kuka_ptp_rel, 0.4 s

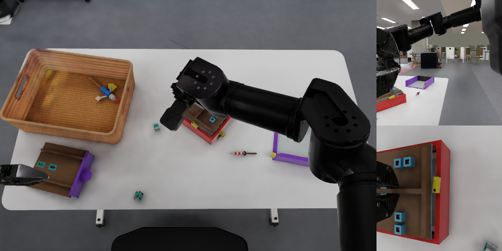R joints -82 -13 106 -70 21 12 73, 554 -70 74, 22 -22 -95, 60 80 -5, 8. L joints -13 96 -37 -96 -74 -61 72, 267 297 289, 7 -99 -14, -3 14 -99, 18. Camera 146 -6 872, 39 -1 -92, 2 -100 2

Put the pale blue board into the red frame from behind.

R: PTP_REL {A1 1.95, A2 -2.07, A3 -0.04, A4 -5.94, A5 4.96, A6 6.56, A7 -1.23}
R: GRIP(0.0)
L: GRIP(18.7)
